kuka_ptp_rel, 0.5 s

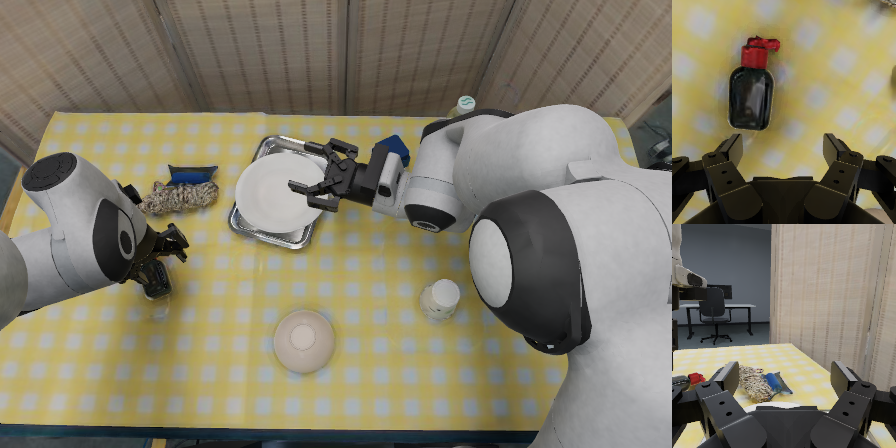R joints 0 32 7 -126 113 102 152, 568 34 167, 34 94 0, 94 -34 2, 80. L joints -4 1 13 -153 -9 150 -59, 394 302 95, -7 -8 -99, 51 -86 4, 72. Camera 126 -22 898, 40 -1 -92, -3 -100 0

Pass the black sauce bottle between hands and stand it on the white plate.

R: PTP_REL {A1 -1.33, A2 0.11, A3 1.43, A4 0.04, A5 -0.37, A6 0.58, A7 -0.21}
R: GRIP(80.0)
L: PTP_REL {A1 0.99, A2 -0.02, A3 0.95, A4 -1.54, A5 3.72, A6 3.17, A7 1.03}
L: GRIP(71.5)
